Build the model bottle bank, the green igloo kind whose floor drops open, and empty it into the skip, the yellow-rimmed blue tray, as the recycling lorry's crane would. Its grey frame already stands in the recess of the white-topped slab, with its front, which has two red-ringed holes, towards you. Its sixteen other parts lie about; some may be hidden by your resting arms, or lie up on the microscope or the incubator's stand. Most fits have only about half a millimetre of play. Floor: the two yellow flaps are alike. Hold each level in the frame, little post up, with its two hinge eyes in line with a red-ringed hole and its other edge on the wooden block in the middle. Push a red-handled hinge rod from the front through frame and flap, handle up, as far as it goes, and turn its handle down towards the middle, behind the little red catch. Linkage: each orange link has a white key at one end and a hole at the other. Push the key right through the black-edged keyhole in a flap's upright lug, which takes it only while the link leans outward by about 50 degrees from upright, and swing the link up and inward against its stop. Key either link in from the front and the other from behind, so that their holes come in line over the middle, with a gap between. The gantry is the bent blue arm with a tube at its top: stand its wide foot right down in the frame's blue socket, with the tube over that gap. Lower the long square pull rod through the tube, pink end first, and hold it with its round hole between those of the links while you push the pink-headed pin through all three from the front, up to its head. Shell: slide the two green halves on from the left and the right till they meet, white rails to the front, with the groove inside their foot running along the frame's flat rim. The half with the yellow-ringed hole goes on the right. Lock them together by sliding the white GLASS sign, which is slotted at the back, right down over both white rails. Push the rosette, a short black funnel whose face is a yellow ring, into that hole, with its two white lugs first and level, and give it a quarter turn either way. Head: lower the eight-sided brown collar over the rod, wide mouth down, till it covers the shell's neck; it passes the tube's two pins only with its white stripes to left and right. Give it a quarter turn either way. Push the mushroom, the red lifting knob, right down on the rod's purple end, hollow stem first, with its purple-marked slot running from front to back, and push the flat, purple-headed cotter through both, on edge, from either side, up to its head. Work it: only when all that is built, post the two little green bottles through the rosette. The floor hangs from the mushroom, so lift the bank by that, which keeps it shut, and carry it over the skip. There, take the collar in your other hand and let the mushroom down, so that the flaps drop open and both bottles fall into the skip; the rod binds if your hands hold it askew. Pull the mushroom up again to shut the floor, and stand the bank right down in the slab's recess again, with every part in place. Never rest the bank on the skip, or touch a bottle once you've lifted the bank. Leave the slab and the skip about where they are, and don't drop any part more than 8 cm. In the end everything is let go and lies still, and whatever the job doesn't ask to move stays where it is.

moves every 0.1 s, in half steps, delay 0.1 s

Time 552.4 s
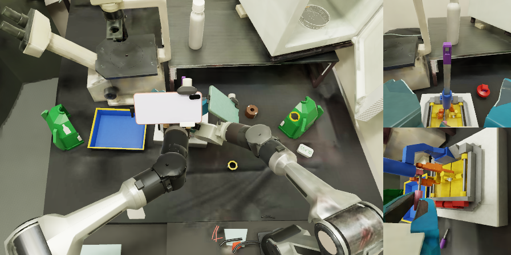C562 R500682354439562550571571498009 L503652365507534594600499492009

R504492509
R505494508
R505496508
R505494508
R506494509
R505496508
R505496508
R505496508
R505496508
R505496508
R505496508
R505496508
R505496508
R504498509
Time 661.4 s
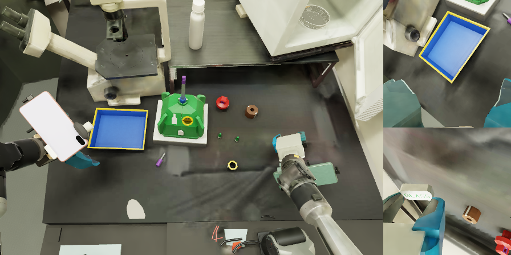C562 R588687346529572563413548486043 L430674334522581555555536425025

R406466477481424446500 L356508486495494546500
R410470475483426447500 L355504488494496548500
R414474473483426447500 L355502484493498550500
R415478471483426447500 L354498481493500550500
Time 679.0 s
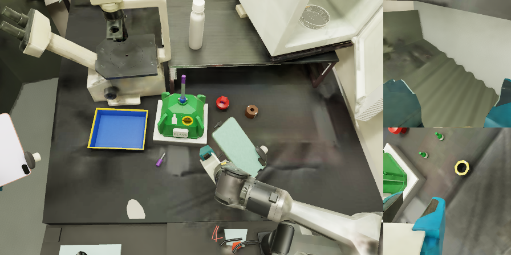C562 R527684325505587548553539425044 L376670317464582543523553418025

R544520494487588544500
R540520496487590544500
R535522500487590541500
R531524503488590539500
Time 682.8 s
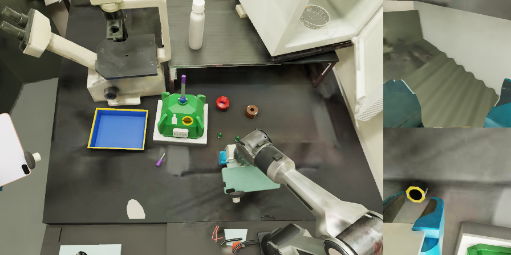C562 R544704329499599517400500491040 L376670317464582543523553418025

R508512495
R508510495
R507508493
R507506493
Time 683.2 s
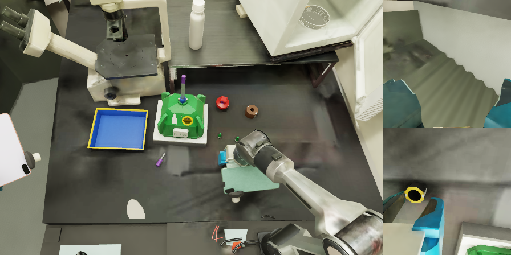C562 R544705329498599517400500491040 L376670317464582543523553418025

R507506493
R507506493
R507506493
R507506493
R506506494
R505504496
R502502497
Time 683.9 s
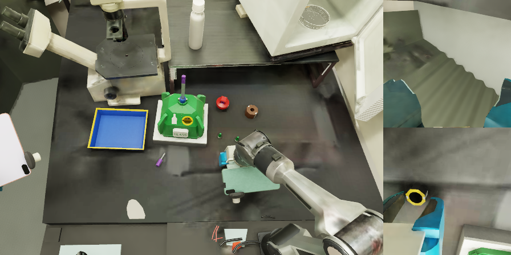C562 R545706328499599516400501491040 L376670317464582543523553418025

hold
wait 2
R500500500500500500494
R500500500502500501494
R500500500502500501488
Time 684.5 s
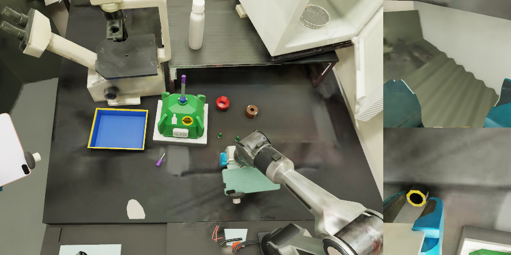C562 R545706328500599516400501491036 L376670317464582543523553418025

R500500500502500501488
R499496502502500501488
R499496502502500501488
R499496502502500501494
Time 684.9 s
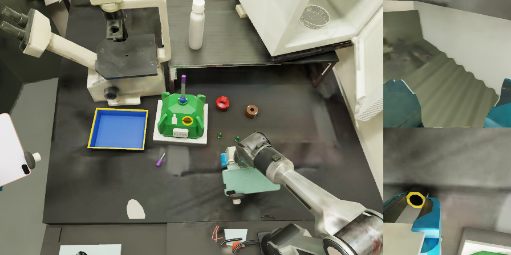C562 R545707328500599516400501491026 L376670317464582543523553418025

R499496502502500501494
R499496502502500501494
R498496503502500501504
R499496502
R499496502
R499496502
R499496502
R499496502
R499496502
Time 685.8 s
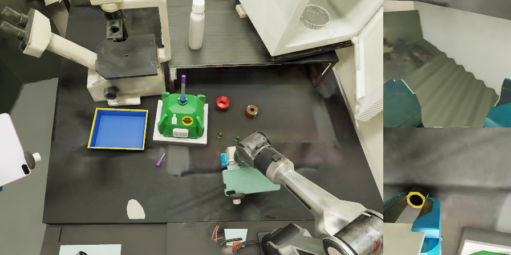C562 R545707328500599516400501491026 L376670317464582543523553418025

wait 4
R500498500
R499494502
R500484500
R500474500
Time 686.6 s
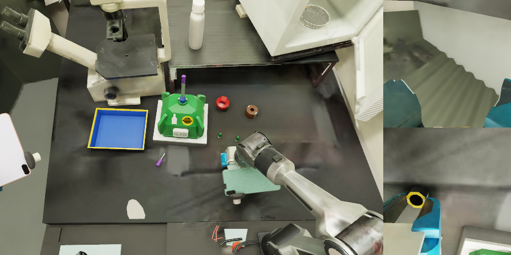C562 R545706328499599517400501491026 L376670317464582543523553418025

R494472501502486497500
R491476499501472494500
R484478499504450490500
R478476498506436487500
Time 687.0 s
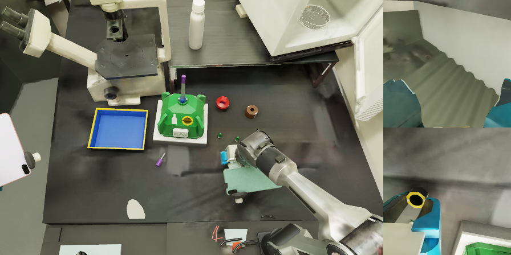C562 R544702329499598519401502484026 L376670317464582543523553418025

R471470498508420484500
R468468499510414480500
R466468498511408479500
R467468496510408476500
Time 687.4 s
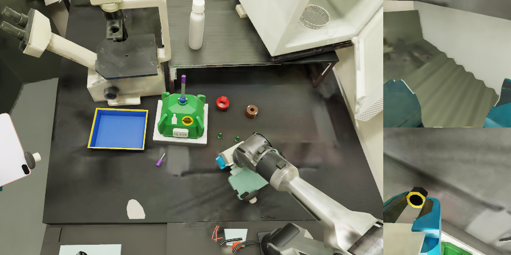C562 R540698329498597522417511445026 L376670317464582543523553418025

R467468496511408474500
R465470495511408474500
R466470493511408471500
R466472493512408470500
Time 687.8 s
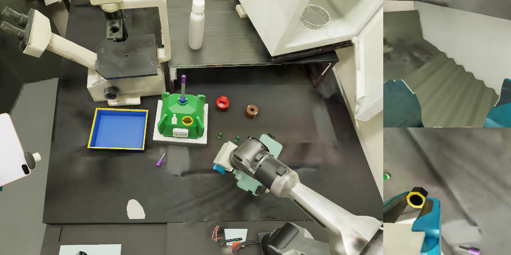C562 R535694328498596527457524413026 L376670317464582543523553418025

R468472495512410470500
R470474496511412467500
R470474496512412465500
R471474498513412463500
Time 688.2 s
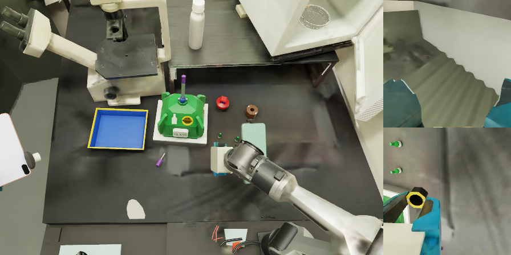C562 R529690327499595532509532406026 L376670317464582543523553418025

R471478498513414459500
R471482501513416456500
R472484504515418453500
R471486508515420453500
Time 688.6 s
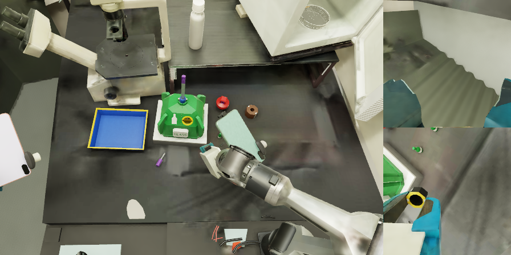C562 R523686327500592540558533425026 L376670317464582543523553418025

R470484514518422448500
R469482521521424447500
R462476531527428444500
R458472542536432442500
